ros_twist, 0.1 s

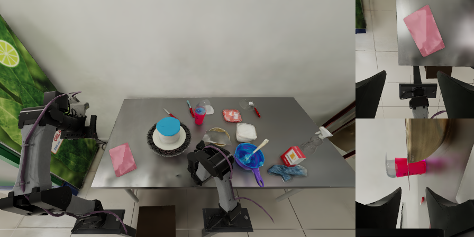R 382 -227 72, 82 -57 -9, -10 3 -100, 43. L 277 350 318, 48 0 -88, -1 -100 0, 87. Camera -115 -69 869, 67 0 -74, -1 -100 0

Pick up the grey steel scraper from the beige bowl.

right_twist: {linear: {x: -0.005, y: -0.001, z: -0.003}, angular: {x: 0.00, y: 0.00, z: 0.00}}
right_gripper: {position: 0.042}
left_twist: {linear: {x: 0.000, y: 0.000, z: 0.000}, angular: {x: 0.00, y: 0.00, z: 0.00}}
left_gripper: {position: 0.087}
